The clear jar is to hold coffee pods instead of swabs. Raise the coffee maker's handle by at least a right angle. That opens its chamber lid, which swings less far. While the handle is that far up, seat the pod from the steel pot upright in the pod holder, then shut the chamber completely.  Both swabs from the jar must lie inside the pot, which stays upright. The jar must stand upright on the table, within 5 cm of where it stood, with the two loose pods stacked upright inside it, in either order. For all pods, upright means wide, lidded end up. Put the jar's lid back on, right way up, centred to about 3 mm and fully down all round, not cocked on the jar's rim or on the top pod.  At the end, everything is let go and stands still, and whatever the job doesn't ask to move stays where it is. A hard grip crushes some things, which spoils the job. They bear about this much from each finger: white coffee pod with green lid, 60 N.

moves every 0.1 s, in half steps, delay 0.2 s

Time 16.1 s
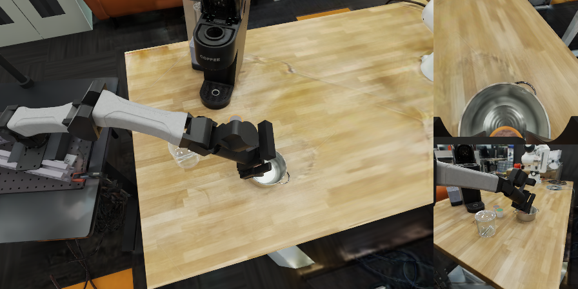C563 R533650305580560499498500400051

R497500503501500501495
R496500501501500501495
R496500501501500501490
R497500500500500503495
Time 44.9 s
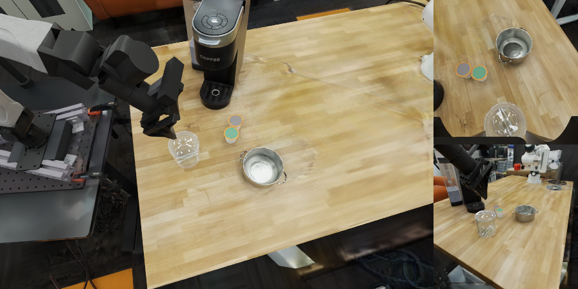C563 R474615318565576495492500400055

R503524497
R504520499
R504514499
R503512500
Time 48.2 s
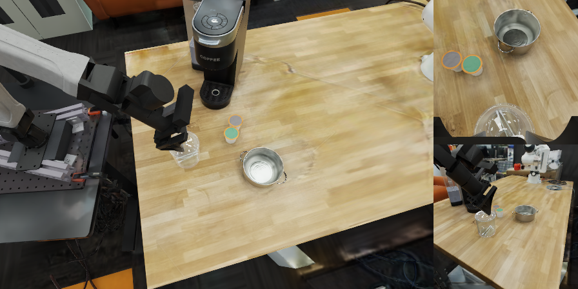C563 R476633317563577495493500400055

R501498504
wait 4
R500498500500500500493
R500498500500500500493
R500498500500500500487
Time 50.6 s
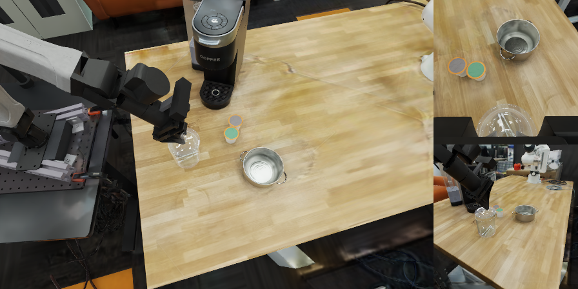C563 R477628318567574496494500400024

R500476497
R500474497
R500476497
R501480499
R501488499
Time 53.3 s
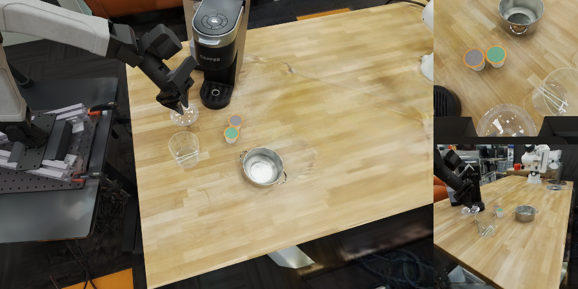C563 R474637347558577471454501411024

R499570499497512503490
R497562497497510503490
R497556497496508501490
R494550497496506501490
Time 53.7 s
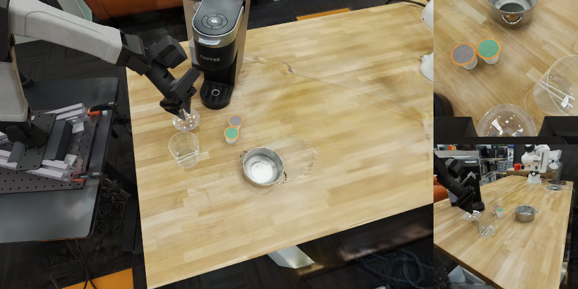C563 R475645347555577467447501415024

R494550497
R493550499
R494552497
R491554497
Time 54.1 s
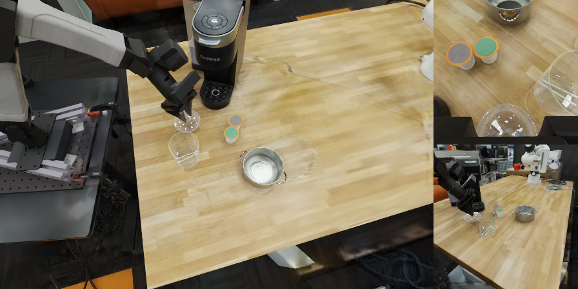C563 R475647347555577466445502416024

R490552496496500504490
R491546497496500504490
R491540497
R494538497
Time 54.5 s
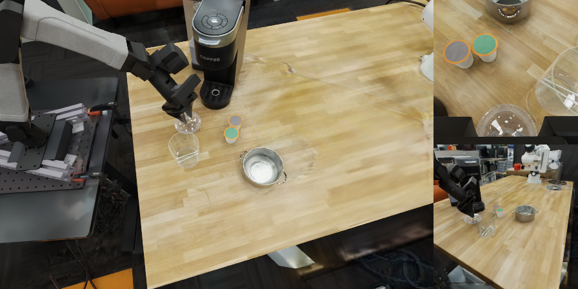C563 R475650347555577466445502417024

R491536497
R491538497496500504490
R490534496497500506490
R491520497
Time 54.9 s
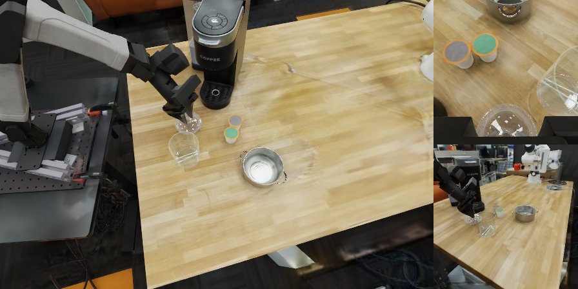C563 R475651347555576466445502417024

R499504499
hold
hold
R500500500500500500523
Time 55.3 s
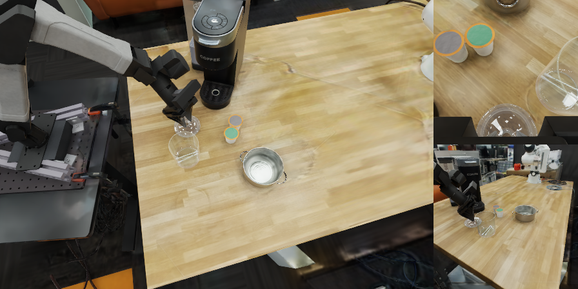C563 R474655347553577465445500417024

R500500500500500500523
R500500500500500500518
hold
hold
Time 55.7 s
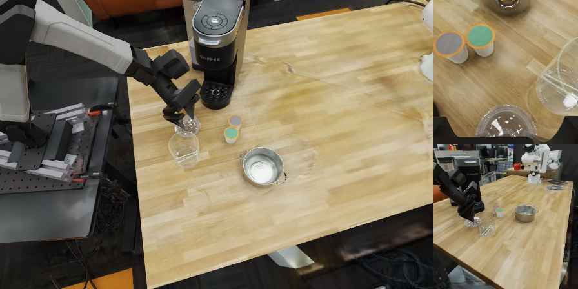C563 R474655347554577465445500417047

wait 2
R497486500
R497470500
R496446493507508504500
R497422486516516507500
R501402482533532510500
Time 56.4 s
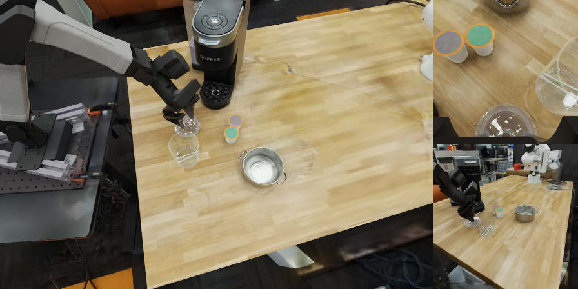C563 R474655347552577464445499417046

R501390479550544512500
R490396476558552518500
R473408482562554525500
R460418489564554529500
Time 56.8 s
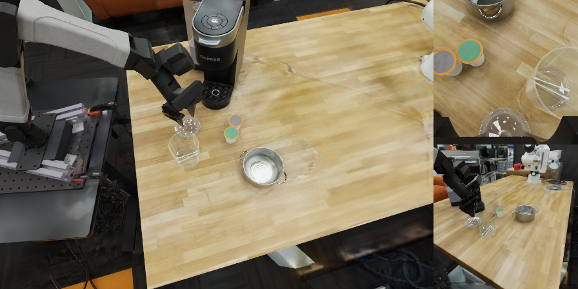C563 R476644343544584467432507427046

R456422496567554532500
R453438488567554532500
R452454478568556533500
R447482465568556536500
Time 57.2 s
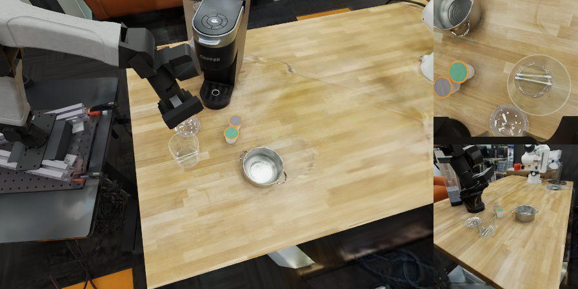C563 R475632337529594483414518453046

R449494458568556536500
R456498456568554533500
R463494458568552528500
R473490468562546522500
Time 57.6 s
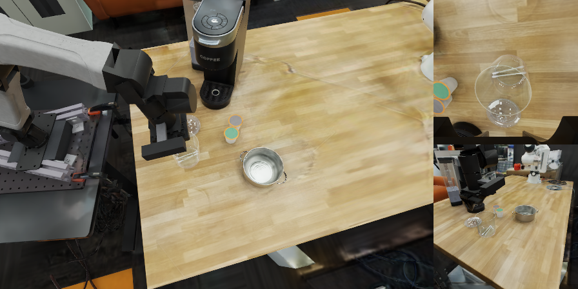C563 R469629327513599505402514486046

R479486476555542518500
R486488497541526512500
R493486513527514507500
R496488521518504504500
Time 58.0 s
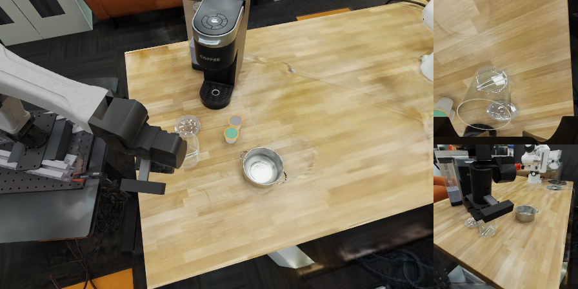C563 R465630317507596528401503514046

R497490520513502504500
R497492514510502504500
R499492513509502503500
R501492510506502500500
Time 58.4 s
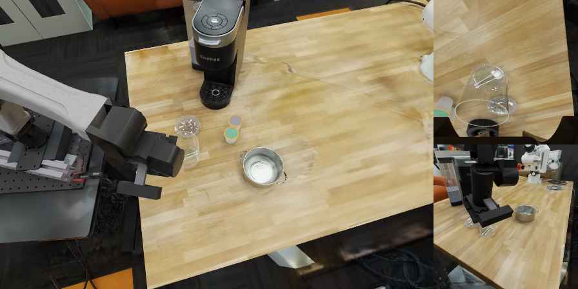C563 R464629318506594534402500518046

R503492506
R503494503
R503496500
R501496499
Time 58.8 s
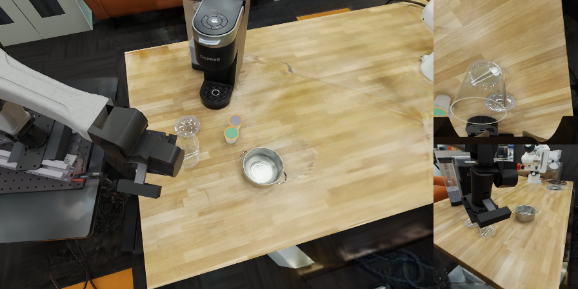C563 R464629319505593537402498519046

R501496499
R501496499
R501496499
R501496499
R501496499
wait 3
R500510506
R500520514499498499500
R499536518
R496542518
R499538513
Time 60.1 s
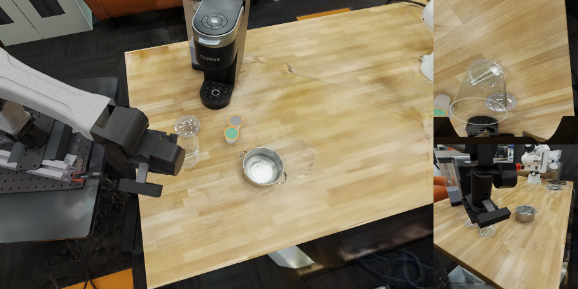C563 R464630320505593537402499518046

R504534504
R507528499
R507526499
R501526499
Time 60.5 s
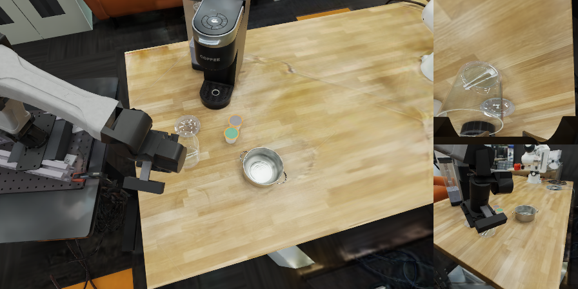C563 R464635323505593537402498517046

R500528500
R497532500
R497536500
R494538500
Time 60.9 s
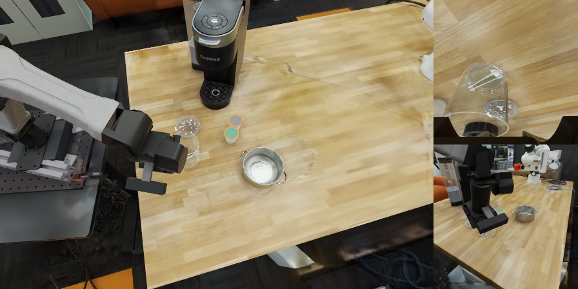C563 R465636322508593536402501518046

R494536500501500507500
R492534500501500507500
R490532501503500508500
R490530501501500507500
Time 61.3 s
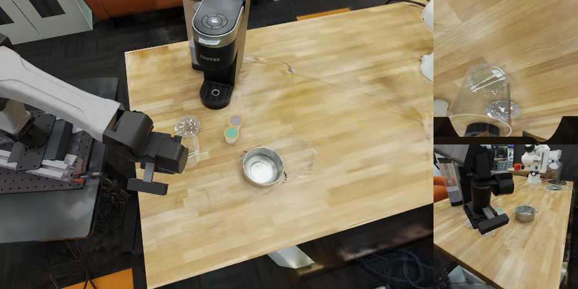C563 R466637322509593536402502518046

R490528501501500507500
R490526501501500507500
R494516500
R499506499
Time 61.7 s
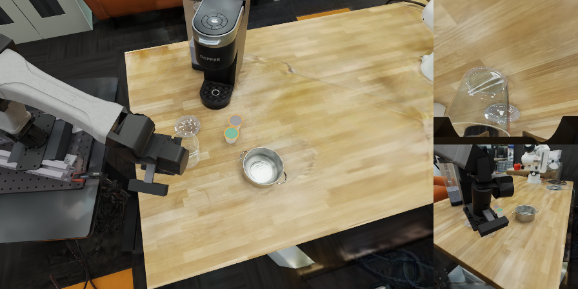C563 R465640322507593536402500518046

hold
hold
hold
R501498499500500500460
R501498499500500500460
